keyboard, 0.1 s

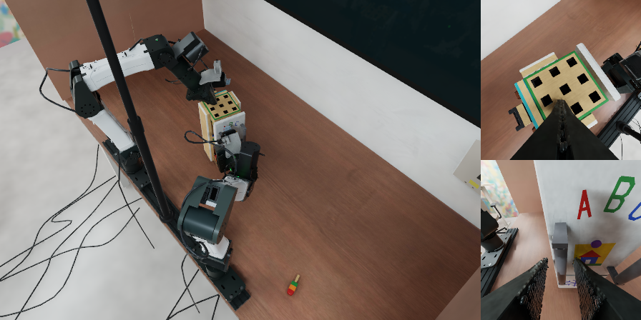R -59 897 708, -45 27 85, 89 3 46, 37. L -86 783 806, 56 82 -3, -6 1 -100, 0. Camera 1070, 0 81 59, 100 0 0

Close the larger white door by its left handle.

R> d1 r1 s2 z37
